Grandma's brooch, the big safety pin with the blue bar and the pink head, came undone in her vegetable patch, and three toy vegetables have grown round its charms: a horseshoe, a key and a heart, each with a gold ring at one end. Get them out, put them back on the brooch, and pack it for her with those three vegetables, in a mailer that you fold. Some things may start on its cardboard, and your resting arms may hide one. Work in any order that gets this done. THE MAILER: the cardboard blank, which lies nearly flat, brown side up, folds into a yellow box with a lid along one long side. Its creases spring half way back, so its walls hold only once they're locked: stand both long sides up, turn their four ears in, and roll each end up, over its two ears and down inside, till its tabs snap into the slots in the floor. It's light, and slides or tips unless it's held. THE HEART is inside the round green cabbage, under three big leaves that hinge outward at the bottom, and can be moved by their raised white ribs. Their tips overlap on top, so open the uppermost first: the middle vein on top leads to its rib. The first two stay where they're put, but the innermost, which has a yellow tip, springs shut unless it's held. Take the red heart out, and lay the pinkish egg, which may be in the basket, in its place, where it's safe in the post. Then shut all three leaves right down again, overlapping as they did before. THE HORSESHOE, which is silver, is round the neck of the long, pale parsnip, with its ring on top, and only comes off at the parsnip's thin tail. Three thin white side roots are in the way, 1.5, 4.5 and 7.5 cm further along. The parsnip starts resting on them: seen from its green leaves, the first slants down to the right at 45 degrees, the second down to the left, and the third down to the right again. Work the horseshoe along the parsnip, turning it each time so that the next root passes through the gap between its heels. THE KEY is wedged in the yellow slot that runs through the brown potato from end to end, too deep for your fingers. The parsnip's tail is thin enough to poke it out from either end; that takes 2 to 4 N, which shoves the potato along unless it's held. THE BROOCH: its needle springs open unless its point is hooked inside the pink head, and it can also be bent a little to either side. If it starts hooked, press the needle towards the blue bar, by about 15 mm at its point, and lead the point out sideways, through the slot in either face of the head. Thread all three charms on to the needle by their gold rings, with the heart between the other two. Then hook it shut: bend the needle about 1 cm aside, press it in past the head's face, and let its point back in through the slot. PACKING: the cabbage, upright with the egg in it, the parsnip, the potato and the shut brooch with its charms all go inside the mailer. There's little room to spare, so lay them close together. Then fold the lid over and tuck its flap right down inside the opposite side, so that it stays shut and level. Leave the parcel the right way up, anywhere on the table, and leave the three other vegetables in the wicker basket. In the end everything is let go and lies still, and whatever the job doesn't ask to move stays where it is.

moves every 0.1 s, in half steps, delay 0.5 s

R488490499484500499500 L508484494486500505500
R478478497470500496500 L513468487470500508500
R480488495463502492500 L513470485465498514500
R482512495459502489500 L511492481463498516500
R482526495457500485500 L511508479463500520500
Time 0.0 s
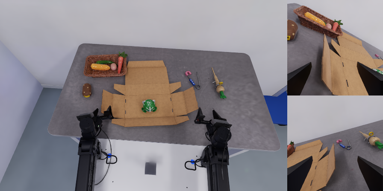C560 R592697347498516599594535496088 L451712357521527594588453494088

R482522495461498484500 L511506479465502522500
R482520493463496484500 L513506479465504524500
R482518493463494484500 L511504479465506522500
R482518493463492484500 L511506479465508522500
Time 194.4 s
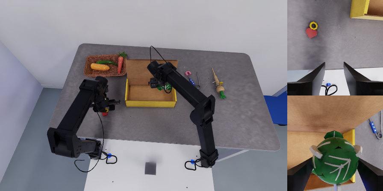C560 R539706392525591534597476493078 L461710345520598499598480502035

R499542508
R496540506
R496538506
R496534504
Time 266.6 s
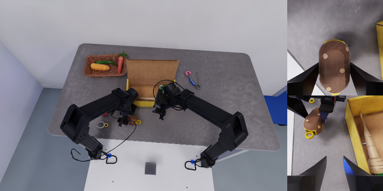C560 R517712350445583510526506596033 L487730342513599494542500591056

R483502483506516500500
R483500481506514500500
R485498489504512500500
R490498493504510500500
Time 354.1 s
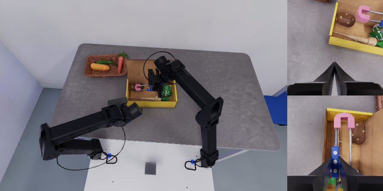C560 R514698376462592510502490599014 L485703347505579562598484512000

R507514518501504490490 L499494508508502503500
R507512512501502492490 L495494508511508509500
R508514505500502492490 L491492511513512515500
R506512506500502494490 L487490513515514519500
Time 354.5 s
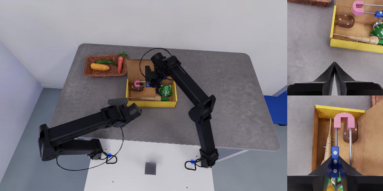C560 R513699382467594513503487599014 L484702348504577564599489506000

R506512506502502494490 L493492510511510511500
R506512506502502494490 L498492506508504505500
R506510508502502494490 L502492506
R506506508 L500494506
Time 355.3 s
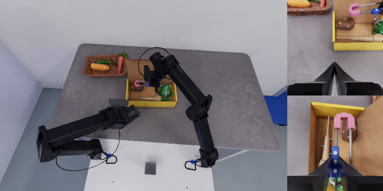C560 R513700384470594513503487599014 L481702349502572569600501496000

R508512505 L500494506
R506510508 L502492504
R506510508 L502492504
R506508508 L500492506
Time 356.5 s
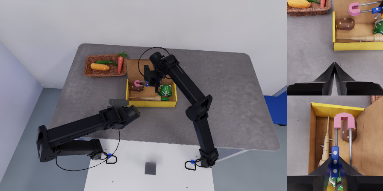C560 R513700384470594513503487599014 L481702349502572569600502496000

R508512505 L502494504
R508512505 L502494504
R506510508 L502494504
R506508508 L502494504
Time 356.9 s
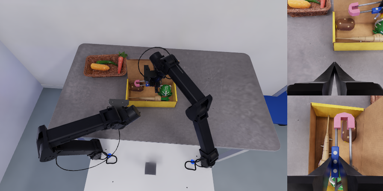C560 R513700384470594513503487599014 L481702349502572569600502496000

R508510505 L502496504
R508512505 L500496502
R506510508
R506508508
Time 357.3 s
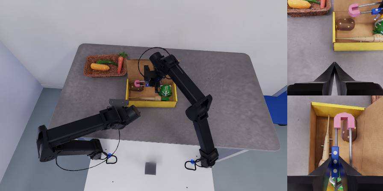C560 R513700384470594513503487599014 L481702349501572570600502496000

R506508508
R506510508
R508510507
R508510505
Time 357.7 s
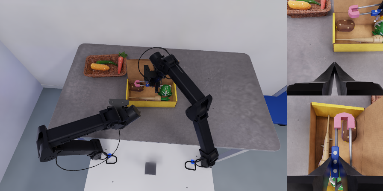C560 R513700384470595513503487599014 L481702350502571570600501496000

R506510506
R506510508
R506508508
R506508508
R506508508
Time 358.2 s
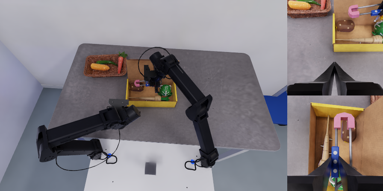C560 R513700384470594513503487599014 L481701350502571570600501496000

R506508508
R506510508
R508510507
R506510508
R506510508
R508510505
R508512505
R506510508
R506506508
R506508508
R506510508
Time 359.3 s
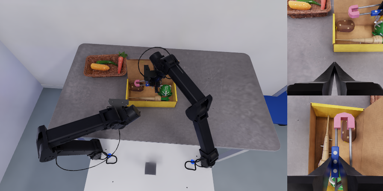C560 R513700384470594513503487599014 L481701350502571570600501496000

R506508508
R506508508
R508510505
R508512505
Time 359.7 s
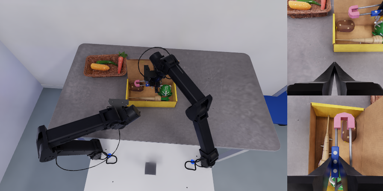C560 R513700384470594513503487599014 L481701350502571570600501496000

R508512505
R506510508
R506508508
R506508508
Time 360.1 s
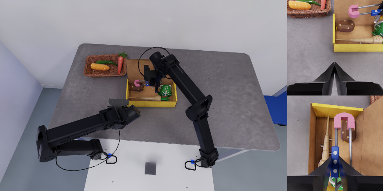C560 R513700384470594513503487599014 L481701350502571570600501496000

R506508508
R506508508
R506508508
R506508508
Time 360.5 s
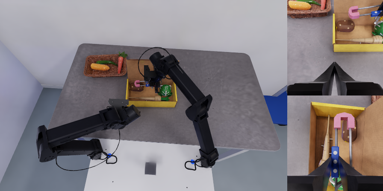C560 R513701384470595513503488599014 L481701350502571570600501496000

R506506508
R506506508
R506508508
R506508508
R506508508
R506508508
R506508508
R506508508
R506508508
R506508508
R504506506
R502506504
R502504504
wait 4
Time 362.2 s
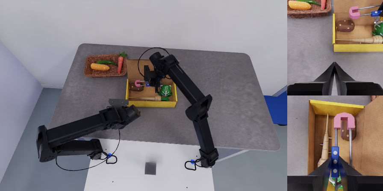C560 R514701384472595514503487599014 L481701350502571570600501496000

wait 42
R502530500496500496490
R506560500492500493490
R506554500494502494490
R506554504494502494490
R506560504494502494490
R506550502494502494490
R504556502494500492490
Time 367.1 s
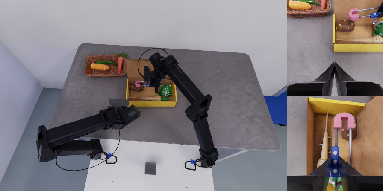C560 R514705385473596512503488599014 L481701350502571570600501496000

R500558502496500494490
R502554500496500494490
R484536499
R470522502
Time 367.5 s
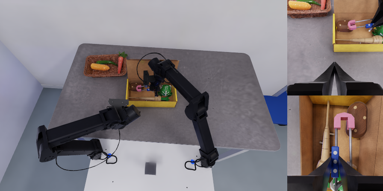C560 R515716385478597507504493600014 L481701350502571570600501496000

R466518500
R474518500
R488516499
R492516499
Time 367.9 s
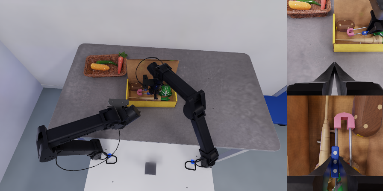C560 R516726385481598504504496600014 L481701350502571570600501496000

R490510499
R486510497
R486510497
R484510499
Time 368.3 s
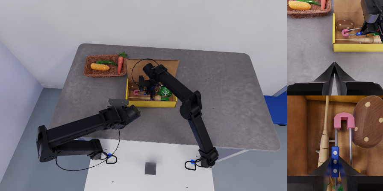C560 R510728385480598505503495600014 L481701350502571570600501496000

R484508499
R492506497
R498504496
hold
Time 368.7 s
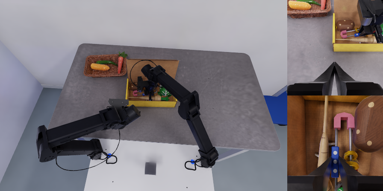C560 R508730385481598505504496600014 L481701350502571570600501496000

R500502496
hold
R500502496
hold
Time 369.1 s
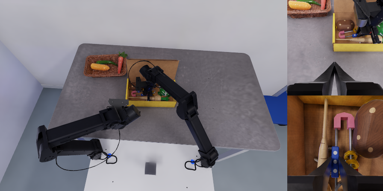C560 R506731386481598505504496600014 L481701350502571570600501496000

R500502496
hold
hold
hold
hold
R500502498498500500514
R500502498498500500507
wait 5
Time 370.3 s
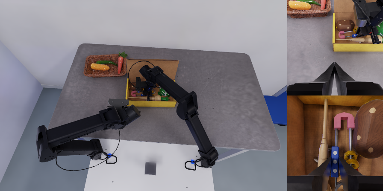C560 R506731385481598505504496600019 L481701350502571570600501496000

R506470500
R512438501
R518406501506500506500
R524394497510500507500
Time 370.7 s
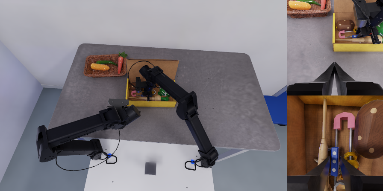C560 R506731385481598504504496600021 L481701350502571570600501496000

R529386484515500517500
R534386472515500523500
R550400471514504533505
R564418470510506537505
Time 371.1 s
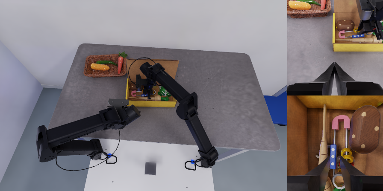C560 R507724386481598506505495600021 L481701350502571570600501496000

R572446496506512538505
R565466520504514534500
R550484525502512526500
R550488527500510526500
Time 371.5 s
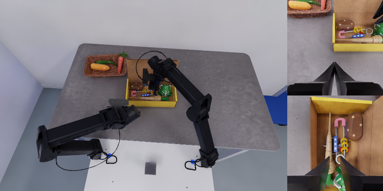C560 R514704381471595512507489599021 L481701350502571570600501496000

R554486529500510528500
R552486529500512526500
R552486529500512526506
R554486531498510528506
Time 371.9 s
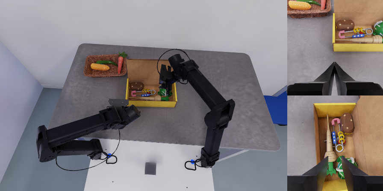C560 R528695381454587517519491598027 L481701350502571570600501496000

R552488529498510524500
R550492527496510524500
R554490529496510528500
R550490527496510524500
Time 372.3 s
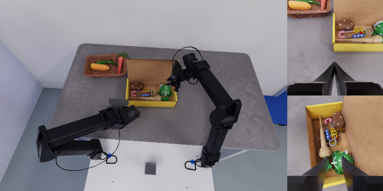C560 R539695387442579519529498596028 L481701350502571570600501496000

R544492535496508524506
R537490542498504526506
R541494542498504526500
R523494523499502516500
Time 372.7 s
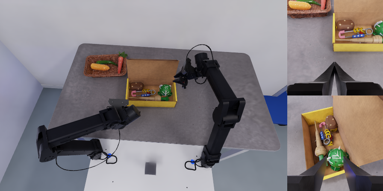C560 R550693393432570521537508593032 L481701350502571570600501496000

R503492522505498512500
R494490528509496509500
R494494530511494509500
R496496526510496507500
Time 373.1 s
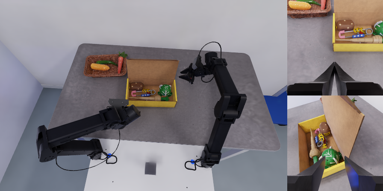C560 R559693401423560524541517589038 L481701350502571570600501496000

R497494520510496505500
R497494518508496505500
R497494516508496505500
R499496514506498506500
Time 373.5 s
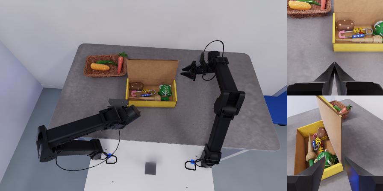C560 R561692406419553524540519590038 L481701350502571570600501496000

R499496516508498503500
R499496514506498504500
R500496508
R500496502
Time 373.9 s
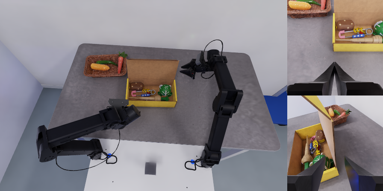C560 R561692410417549525537517591038 L481701350502571570600501496000

R500496500
hold
hold
hold
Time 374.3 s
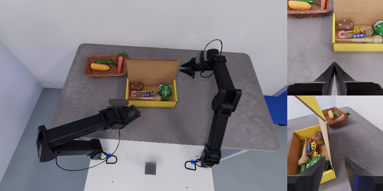C560 R560692412415547525536516592038 L481701350502571570600501496000

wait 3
R472494502502498500490
R442492504502496500490
R438492504502496500494
R448492497510494499493
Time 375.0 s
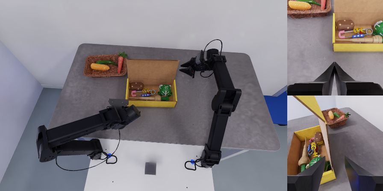C560 R560692412415546525536516592038 L481701350502571570600501496000

R459494491516492499494
R471492478528488498489
R484490469536484500492
R496490470538484500492 L530498506504500500500
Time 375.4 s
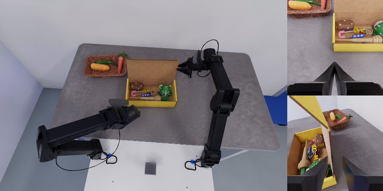C560 R554691412414545524533515593029 L481701350502571570600501496000

R498492472536484500500 L559494512508500500500
R499494476530486498500 L563494514510500497500
R499494476528486498500 L563492516512498497500
R498496474530486498500 L569490518514498497500
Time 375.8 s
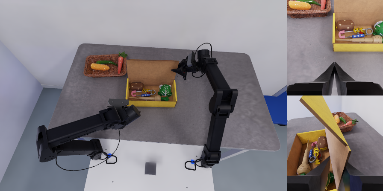C560 R547691409412543523527505596018 L481701350502571570600501496000

R499498476526488498500 L563492514512498499500
R497500478528488496494 L563490514512498499500
R498502474530488496494 L569490516514498499500
R499502476526490496500 L563492514512500499500
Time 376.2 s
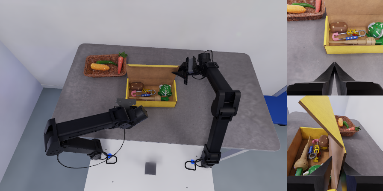C560 R547691403411539523518485597012 L491701352502568573600502495000

R499504476528492498496 L563492516512500499500
R498506474530492498500 L567492516514498499500
R499504478526494498500 L561494514512498499500
R499508476526496498500 L561494514512500499500
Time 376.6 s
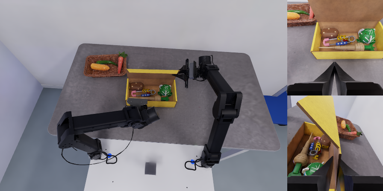C560 R547692399410537522511469594005 L504699355501563578600503496000

R496512474530498498500 L569492516512500499500
R497510478528498500498 L563496512510500499500
R497514480532498500498 L532498506506500502500
R497520476538498500498 L510500501
